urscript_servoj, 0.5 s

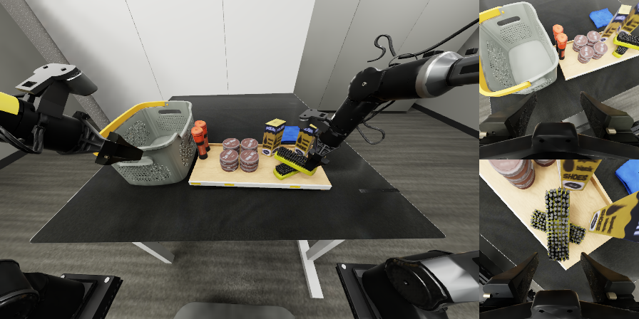R joints 9 86 -60 7 58 -44, 300 -272 130, 12 14 -98, 72 -69 -1, 80. L joints -24 51 -46 4 51 -6, 224 221 254, 56 -25 -79, -41 -91 0, 83. Camera -22 -24 439, 73 -2 -68, -4 -100 -1
servoj([0.1514, 1.4960, -1.0546, 0.1174, 1.0209, -0.7686]) # right
rq_move(63) # right
servoj([-0.4249, 0.8842, -0.8078, 0.0778, 0.8980, -0.0999]) # left
rq_move(57) # left

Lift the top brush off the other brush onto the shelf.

servoj([0.1565, 1.5096, -1.0365, 0.1204, 0.9916, -0.7709]) # right
rq_move(65) # right
servoj([-0.4228, 0.8876, -0.8023, 0.0774, 0.9044, -0.0964]) # left
rq_move(54) # left
